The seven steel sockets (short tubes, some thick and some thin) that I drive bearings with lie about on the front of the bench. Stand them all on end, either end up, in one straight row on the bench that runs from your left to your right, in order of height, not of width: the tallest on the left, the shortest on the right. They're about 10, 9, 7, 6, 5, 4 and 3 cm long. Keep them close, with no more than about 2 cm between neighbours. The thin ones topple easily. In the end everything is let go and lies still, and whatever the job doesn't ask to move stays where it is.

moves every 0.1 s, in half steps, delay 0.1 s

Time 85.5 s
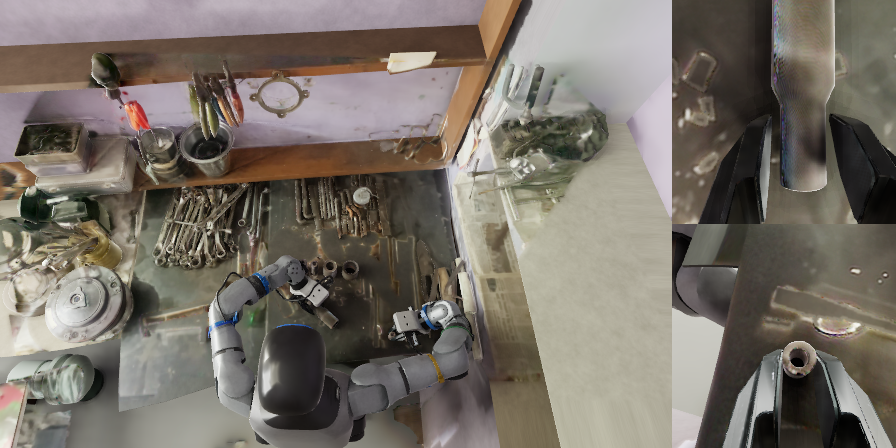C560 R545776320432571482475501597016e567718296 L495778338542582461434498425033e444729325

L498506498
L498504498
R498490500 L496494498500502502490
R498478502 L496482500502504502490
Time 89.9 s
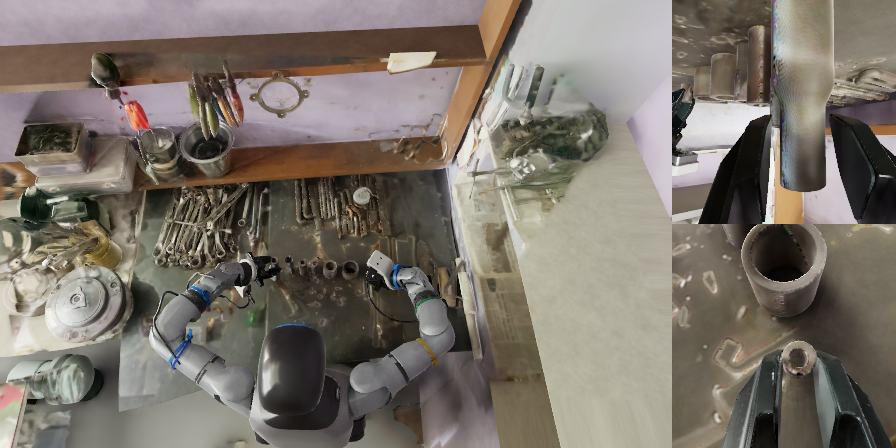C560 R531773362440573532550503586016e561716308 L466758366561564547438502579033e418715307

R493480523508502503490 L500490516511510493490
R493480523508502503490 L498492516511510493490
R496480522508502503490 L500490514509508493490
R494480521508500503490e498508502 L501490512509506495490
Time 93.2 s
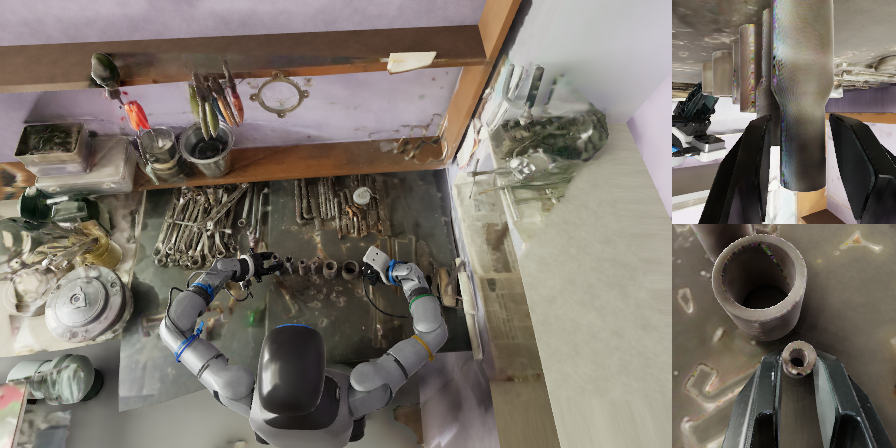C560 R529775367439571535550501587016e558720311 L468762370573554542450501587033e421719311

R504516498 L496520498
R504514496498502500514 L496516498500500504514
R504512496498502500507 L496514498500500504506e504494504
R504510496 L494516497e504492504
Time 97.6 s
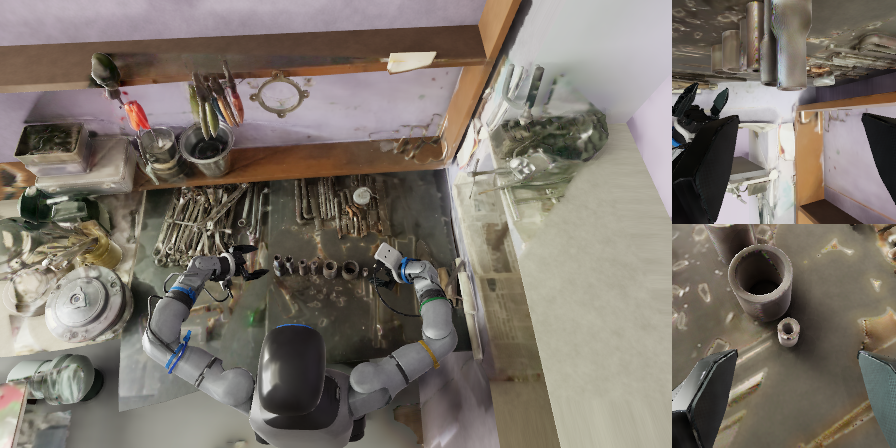C560 R535765365439571535550500586069e562714307 L458750365571557542450500586070e417709303

hold
hold
hold
hold
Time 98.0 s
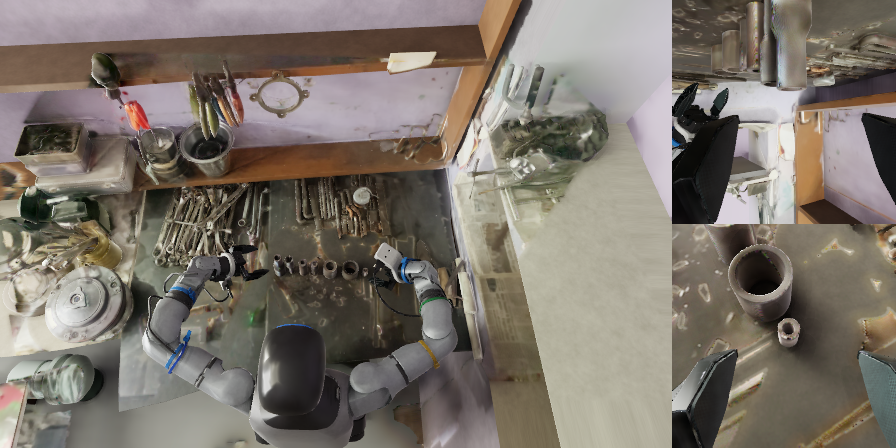C560 R535765365439571535550500586069e562714307 L458750365571557542450500586070e417709303

done
